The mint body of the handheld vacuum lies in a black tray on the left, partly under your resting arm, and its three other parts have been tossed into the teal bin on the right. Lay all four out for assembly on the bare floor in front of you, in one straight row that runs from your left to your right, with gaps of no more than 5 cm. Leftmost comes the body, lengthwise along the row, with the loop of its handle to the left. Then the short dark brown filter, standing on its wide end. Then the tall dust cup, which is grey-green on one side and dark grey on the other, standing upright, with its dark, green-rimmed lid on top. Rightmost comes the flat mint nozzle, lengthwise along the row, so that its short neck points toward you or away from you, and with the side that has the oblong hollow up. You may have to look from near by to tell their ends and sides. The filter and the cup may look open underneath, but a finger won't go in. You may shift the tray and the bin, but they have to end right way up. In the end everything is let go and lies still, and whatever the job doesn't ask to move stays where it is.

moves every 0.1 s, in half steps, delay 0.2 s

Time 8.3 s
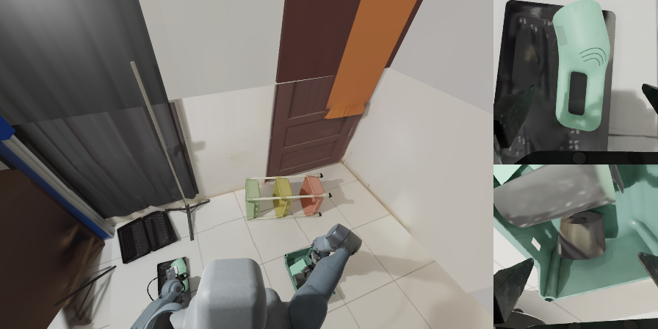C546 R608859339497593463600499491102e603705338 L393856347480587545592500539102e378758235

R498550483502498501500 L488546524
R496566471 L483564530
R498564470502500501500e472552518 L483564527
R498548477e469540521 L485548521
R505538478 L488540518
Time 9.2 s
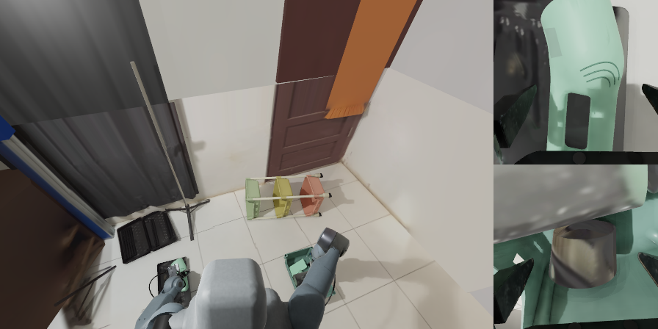C546 R607877332497593464600500491102e597718341 L389873356481587546592500539102e381765244

R498512496e475512515 L496512505
R505512494 L501514506
R505512491 L499514507
R502512491 L498514506
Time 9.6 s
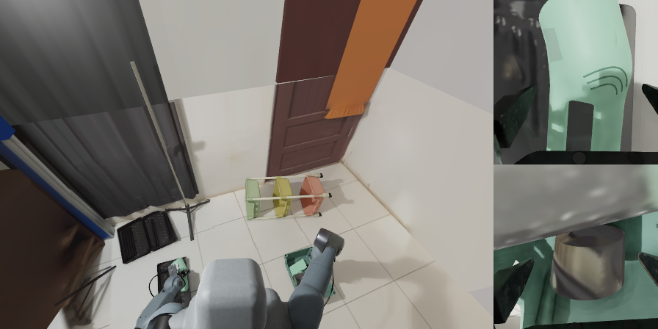C546 R607880332496594465600501491102e595721343 L388876358481587546592500538102e382766246

R498512496 L498512506
R498512496 L499512504
R495512496 L499510504
R497508497 L499506502
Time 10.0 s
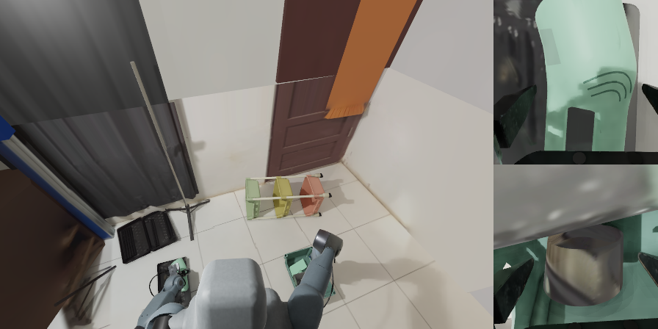C546 R607882330496593465600501491102e594723342 L387878359481587546592500539102e382768247

R497504500
hold
hold
hold
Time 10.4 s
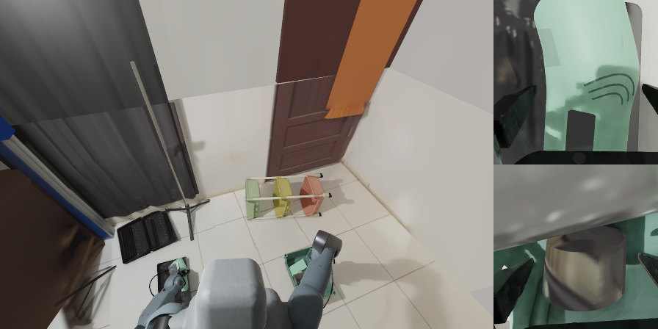C546 R607883330496593465600501491102e594724342 L387879359481587546592500538102e383768248

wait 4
R500500500500500500460 L500502500500500500460
R500500500500500500460 L500500500500500500460
R500500500500500500460 L500500500500500500460
R500500500500500500460 L500500500500500500460
R500500500500500500460 L500500500500500500460
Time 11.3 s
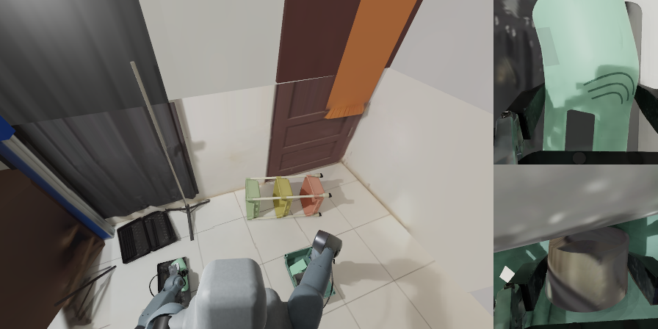C546 R607883330496593465600501491074e594724342 L387879359481587546592500538081e383768248

R500500500500500500460 L502500501500500500460
R500478500 L500472500
R500456500 L500446500
R503426500 L499426507
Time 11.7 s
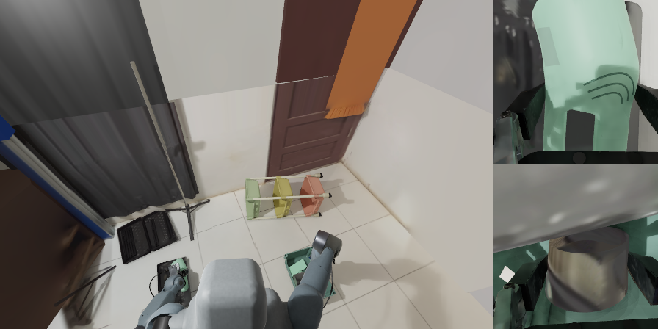C546 R606882330496593465600501491074e595721342 L388878358481587545592500539081e382767247

R501406496 L500424513
R500428497 L502452510
R497460497 L501478508
R499480492 L499494502e486488507
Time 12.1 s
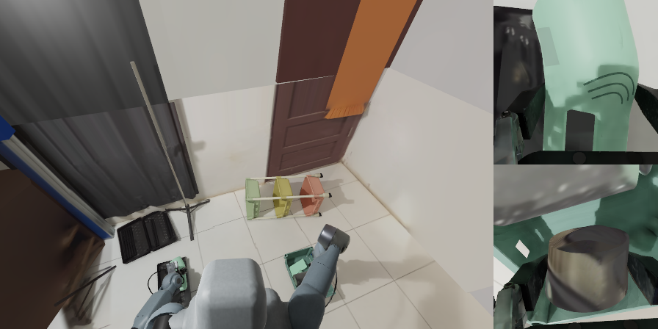C546 R607867331496594465600501491074e598710342 L388867359481587545592500539081e379763245

R502484494 L497496503e485486509
R502486494 L498494506
R502486494 L499494507
R502484494 L499496504
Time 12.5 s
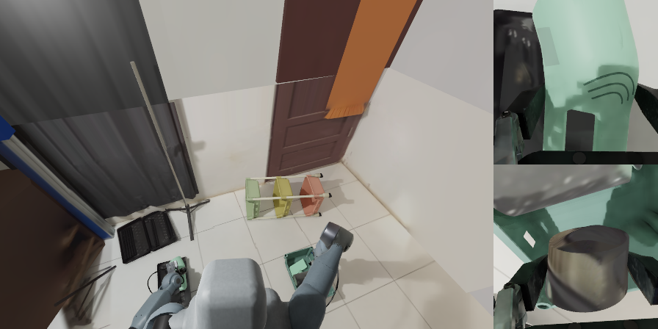C546 R606864331496594465600501491074e599705342 L388866359481587545592500538081e377762246

R501488496
R501494496
R502498494 Le491492505
R504498495 Le491492505
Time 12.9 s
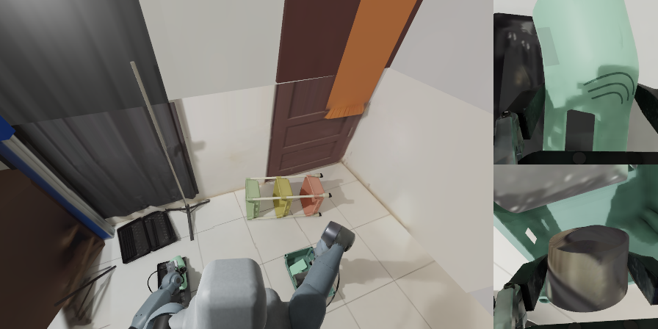C546 R606862331496594465600501491074e599703341 L388866359481587546592500538081e377762246

R504498495
hold
hold
hold
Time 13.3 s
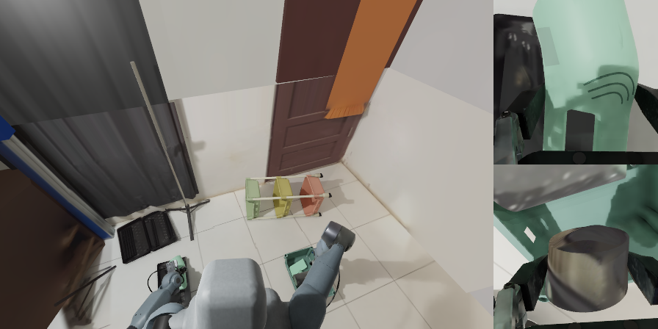C546 R607862330496594465600501491074e599702341 L388866359481587546592500538081e376761247

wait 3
R473500511512496502490 L512498505500510500490
R444498524522492502490 L525496507500522500490
R445496514515494504490 L521496507500518500490
R443496516515494504490e522484479 L519498505500518500490
R440498526522494502490e529486474 L525498507500524500490
R420496528525494505490 L528496507500526500490
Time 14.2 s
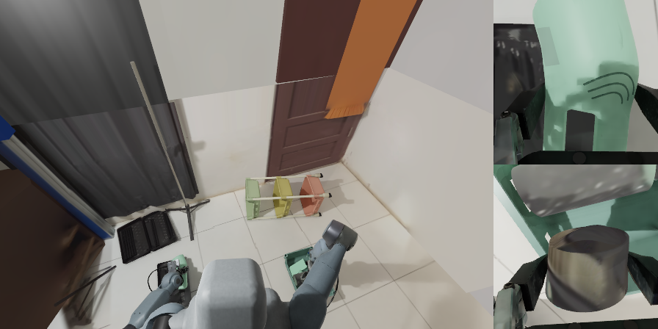C546 R599862334498597476600502497074e601699340 L392865361487587548596500526081e373758249

R420494528525492505490 L528496507500526500490e475474524
R423494525525492505490 L529496508500526500490e474472528
R427494523523492503490e510504490 L528496510500526500490
R427496523523492503490e510512490 L528496510500526500490
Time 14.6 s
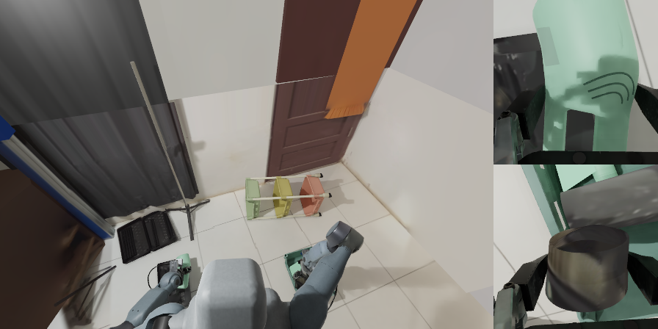C546 R585861340496600495600504502074e603698337 L398864362496587550600500508081e369754252

R423498525525492505490 L526498506499526502490
R424498520522492505490 L523498506499524502490
R425500519522492505490 L525500507500526500490
R424500523523490506490 L525500510500526500490e486484530
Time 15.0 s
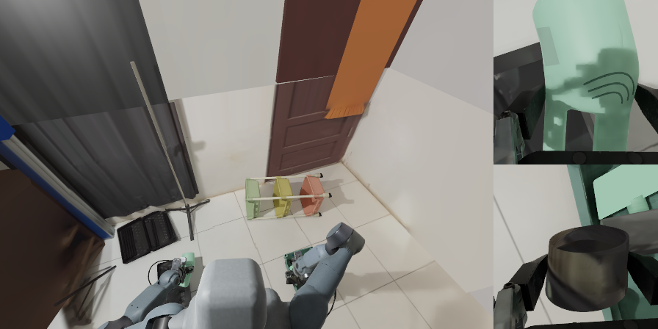C546 R572861346495599512600504509074e604700337 L404863364506587550599500489081e366751257

R428502518522490505490e492536506 L524500509500524500490e487484531
R429506520522492505490e492544506 L525500510502526501490
R425508522524492509490 L526504509500526500490
R428508521522490508490 L525506507500524500490
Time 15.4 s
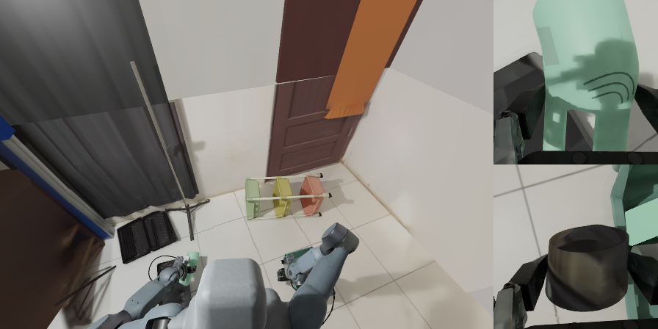C546 R559861352491595529599505516074e601706340 L410863366515586548596500471081e364748261

R429508520521490507490 L522506511499524502490
R427508523523492506490 L525508510499526502490
R431510524523492506490e492562494 L525506510500524500490
R431510524522490508490e503566484 L525506510500524500490
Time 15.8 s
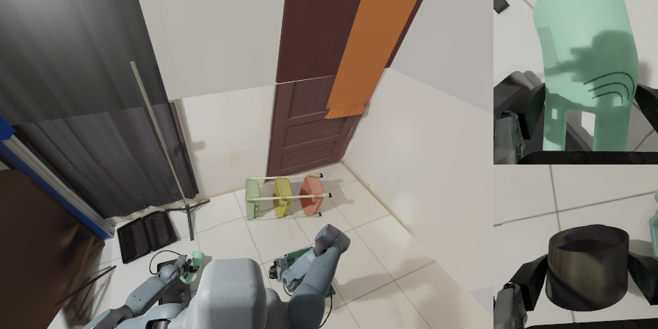C546 R545861357484589544597506523074e597715342 L415864368523586544588500453081e364748266

R436510528522494508490 L528506510500526500490
R436510528523494506490 L527506512500524500490
R430512525524492509490e491570482 L527506512500524500490
R433514525524490509490e504576467 L527506512500526500490e504502537
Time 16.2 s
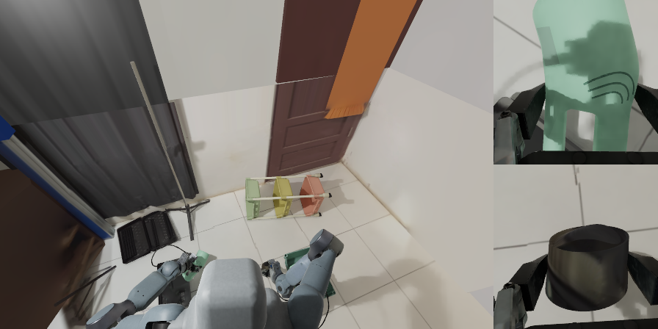C546 R531863363477579557595506531074e594727341 L421864369531586540578500438081e365749271

R443516526522494508490 L527506512500524497490
R437516529522494508490 L525508513500524500490
R432516529522492511490e485572467 L527512512500526500490
R437518526521492509490e500574453 L530510511500524500490
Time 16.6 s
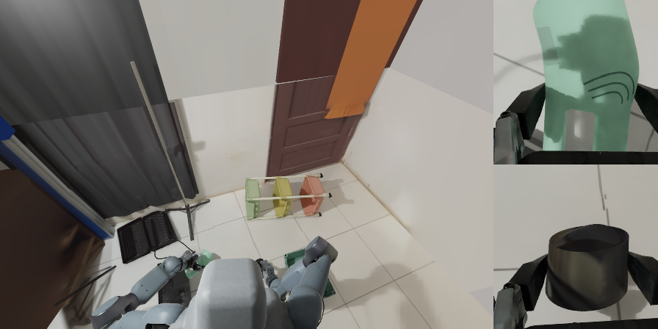C546 R518865368468567567592506538074e590740338 L426866371538586533565500424081e366750278

R449522528521496509490 L525514510500524500490
R439520530522494511490 L527514512500526500490
R436518528522492511490e475568458 L527516512498524499490
R440518529522492508490e482572444 L525514513500524500490
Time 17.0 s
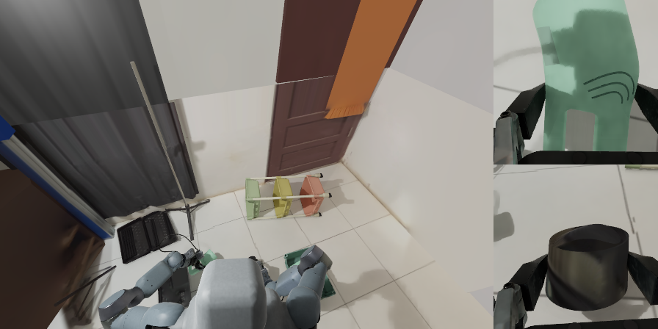C546 R504867373459553574589507545074e586754332 L432868373544586525550500413081e369753284

R446522531521494509490 L524516512500524500490
R443520531521494509490 L525514510500524500490
R443520528521494509490e455566448 L527516512500526500490
R453522523519494508490e470570423 L527516512500526500490
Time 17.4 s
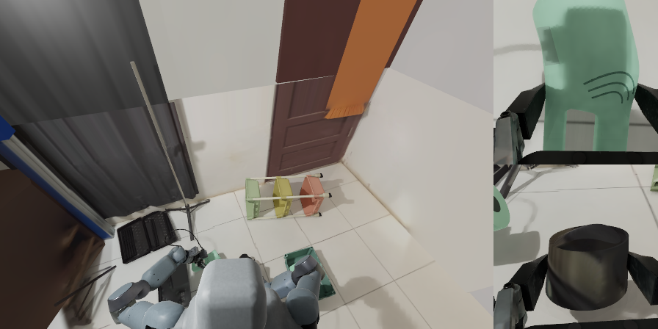C546 R491870378450538578585505552074e579766324 L438871374548586517533501406081e373756292

R471526523515498504490 L524514512499522502490
R490518518509502502490 L512510507499512502490
R494516513506502502490e483532455 L514512509500512500490
R494518508e482532449 L516516506498516499490
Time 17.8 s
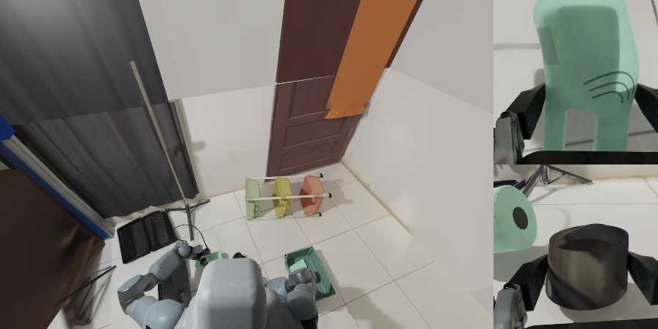C546 R482873382445528579583503556074e572777313 L443873376550586510518501402081e378758299

R495522506503502503490 L521516507498516499490
R499512507 L509510505500508500490
R505510504 L500512503499504502490
R503508503 L502514501
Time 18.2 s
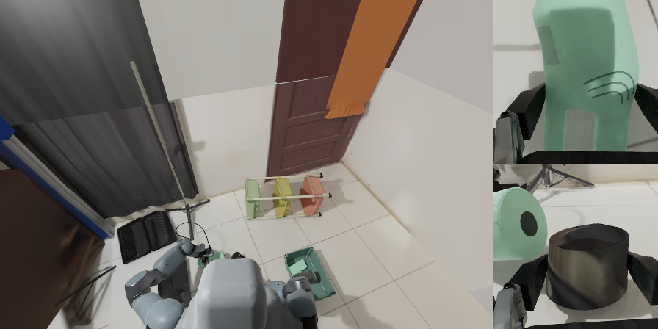C546 R481876383444525579582503557074e569781306 L446875377551586505508501400081e382759304

R499506502e496512471 L506514502500502500490
R498506499e498514467 L506514499500504500490
R506506502 L503512500
R503504500 L502510501
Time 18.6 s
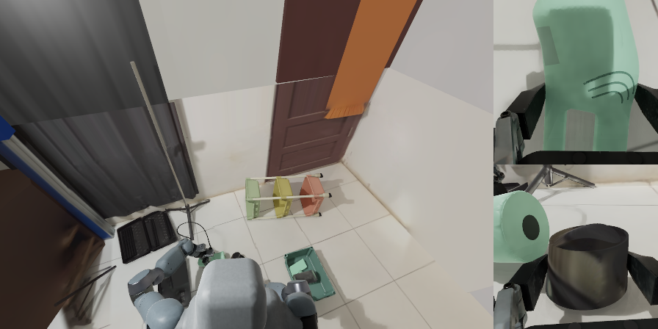C546 R481877383444524579582502557074e568783303 L446878377550586503506501400081e384760305

L502510501
Re501506483 L500508500
Re501506483 L501504498
hold
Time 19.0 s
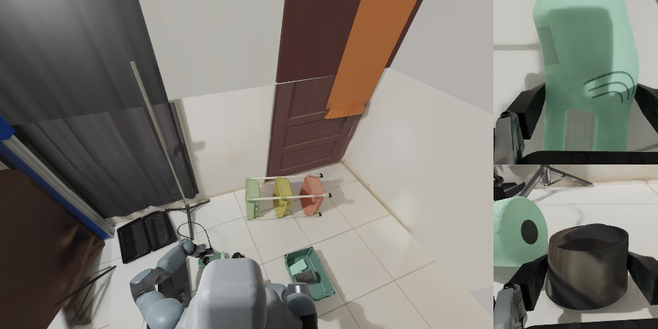C546 R481877383444525579582502557074e568784301 L446879377550586503505501400081e385761306

hold
hold
hold
hold
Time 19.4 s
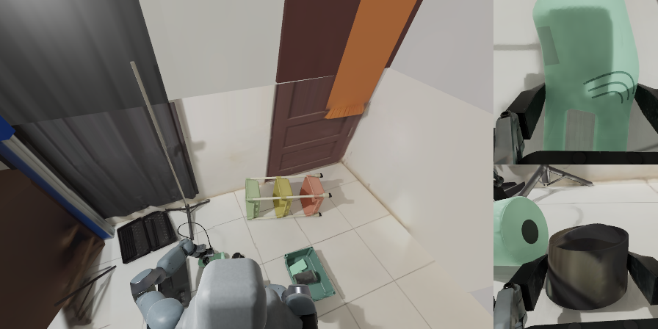C546 R481878383445525580583503556074e568784300 L446879377550586503505501400081e385761306

hold
hold
R500500500500500500517 L500500500498500499517
R500500500500500500517 L500500500500500500517
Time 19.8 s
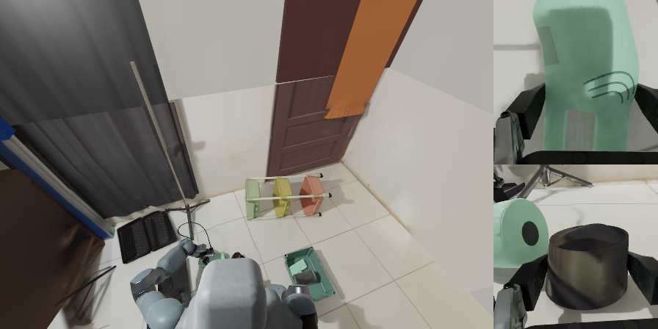C546 R481878383445525580583503556074e568784299 L446879377550586503505500400081e386761306

R500500500500500500515 L500500500500500500516
R500500500500500500505 L498500499500500500506
L494502498
L496502499
